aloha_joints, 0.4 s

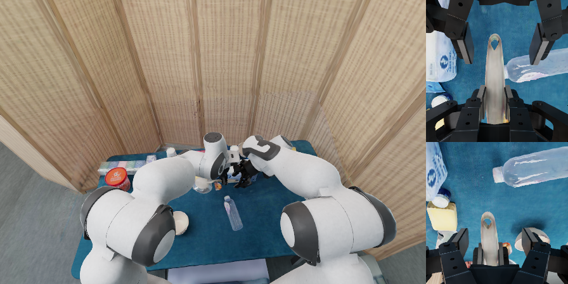R joints 15 1 -10 -136 47 126 15, 472 -85 199, -6 59 -80, -100 -8 1, 58. L joints -15 4 -14 -130 -10 139 18, 473 -33 197, 2 -16 -99, -100 -9 -1, 19. Camera -79 4 1099, 67 2 -74, 0 -100 -3
[-0.261, 0.073, -0.240, -2.261, -0.172, 2.421, 0.321, 0.22, 0.270, 0.011, -0.168, -2.370, 0.828, 2.195, 0.254, 0.68]

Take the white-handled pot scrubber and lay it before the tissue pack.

[-0.262, 0.078, -0.242, -2.249, -0.171, 2.399, 0.326, 0.00, 0.277, 0.038, -0.160, -2.367, 0.861, 2.217, 0.225, 0.68]
